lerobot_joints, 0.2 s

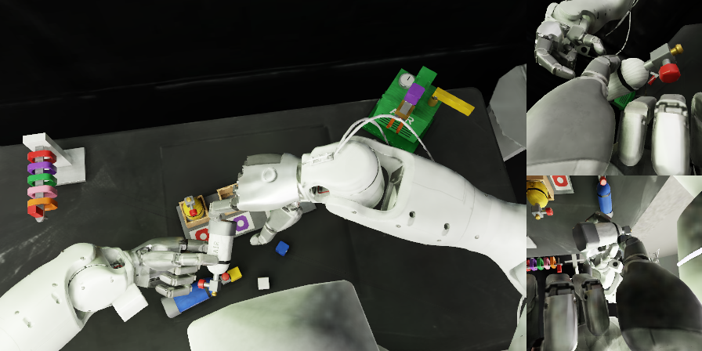R joints 78 -44 19 110 -109 25 16, 358 29 252, -13 37 -92, -63 -75 -20, 58, tips -60 -61 202, -56 -129 201, -27 -76 100, -7 -79 93, 14 -82 85. L joints 86 -65 -21 104 9 27 -16, 317 79 190, -36 -90 23, 18 -31 -93, 37, tips -48 72 196, -47 120 197, -26 77 98, -6 78 94, 16 80 88. Camera 170 25 1028, 32 -6 -94, -18 -98 0
{"right_j1.pos": 77.7, "right_j2.pos": -44.0, "right_j3.pos": 19.2, "right_j4.pos": 109.7, "right_j5.pos": -109.0, "right_j6.pos": 25.1, "right_j7.pos": 15.8, "right_grip.pos": 61, "right_thumb_x.pos": -59.5, "right_thumb_y.pos": -60.7, "right_thumb_z.pos": 202.0, "right_index_x.pos": -56.1, "right_index_y.pos": -129.1, "right_index_z.pos": 201.1, "right_middle_x.pos": -27.4, "right_middle_y.pos": -76.0, "right_middle_z.pos": 99.8, "right_ring_x.pos": -7.0, "right_ring_y.pos": -78.7, "right_ring_z.pos": 92.6, "right_little_x.pos": 13.9, "right_little_y.pos": -82.0, "right_little_z.pos": 84.5, "left_j1.pos": 86.1, "left_j2.pos": -65.0, "left_j3.pos": -21.0, "left_j4.pos": 103.6, "left_j5.pos": 8.7, "left_j6.pos": 27.4, "left_j7.pos": -16.0, "left_grip.pos": 38, "left_thumb_x.pos": -48.0, "left_thumb_y.pos": 72.5, "left_thumb_z.pos": 196.4, "left_index_x.pos": -47.2, "left_index_y.pos": 119.9, "left_index_z.pos": 197.1, "left_middle_x.pos": -25.8, "left_middle_y.pos": 77.2, "left_middle_z.pos": 98.5, "left_ring_x.pos": -5.5, "left_ring_y.pos": 78.3, "left_ring_z.pos": 94.0, "left_little_x.pos": 15.9, "left_little_y.pos": 80.4, "left_little_z.pos": 88.2}

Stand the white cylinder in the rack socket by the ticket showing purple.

{"right_j1.pos": 77.7, "right_j2.pos": -44.0, "right_j3.pos": 19.2, "right_j4.pos": 109.7, "right_j5.pos": -109.0, "right_j6.pos": 25.1, "right_j7.pos": 15.8, "right_grip.pos": 64, "right_thumb_x.pos": -59.5, "right_thumb_y.pos": -60.8, "right_thumb_z.pos": 202.0, "right_index_x.pos": -56.1, "right_index_y.pos": -129.0, "right_index_z.pos": 201.1, "right_middle_x.pos": -27.4, "right_middle_y.pos": -76.1, "right_middle_z.pos": 99.8, "right_ring_x.pos": -7.0, "right_ring_y.pos": -78.7, "right_ring_z.pos": 92.6, "right_little_x.pos": 13.9, "right_little_y.pos": -81.9, "right_little_z.pos": 84.6, "left_j1.pos": 75.3, "left_j2.pos": -67.9, "left_j3.pos": -15.7, "left_j4.pos": 103.2, "left_j5.pos": 20.3, "left_j6.pos": 26.9, "left_j7.pos": -15.1, "left_grip.pos": 0, "left_thumb_x.pos": -48.1, "left_thumb_y.pos": 72.3, "left_thumb_z.pos": 196.4, "left_index_x.pos": -47.2, "left_index_y.pos": 120.0, "left_index_z.pos": 197.1, "left_middle_x.pos": -25.8, "left_middle_y.pos": 77.2, "left_middle_z.pos": 98.5, "left_ring_x.pos": -5.5, "left_ring_y.pos": 78.3, "left_ring_z.pos": 94.0, "left_little_x.pos": 15.9, "left_little_y.pos": 80.4, "left_little_z.pos": 88.2}
